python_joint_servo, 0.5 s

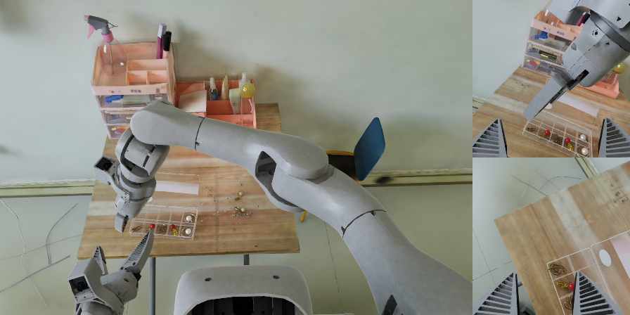R joints 32 15 -80 -58 104 -74 -31, 450 273 120, 17 29 -94, 90 -44 3, 69. L joints 125 -17 -8 -165 -17 25 -12, 345 257 172, 93 0 -35, 11 -94 31, 119. Camera -123 5 995, 66 -1 -75, -3 -100 -1
right.servo_j([0.552, 0.259, -1.393, -1.020, 1.817, -1.297, -0.539])
right.gripper.move(0.069)
left.servo_j([2.173, -0.289, -0.148, -2.878, -0.297, 0.430, -0.213])
left.gripper.move(0.119)

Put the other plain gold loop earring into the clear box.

right.servo_j([0.564, 0.254, -1.379, -1.036, 1.855, -1.310, -0.586])
right.gripper.move(0.070)
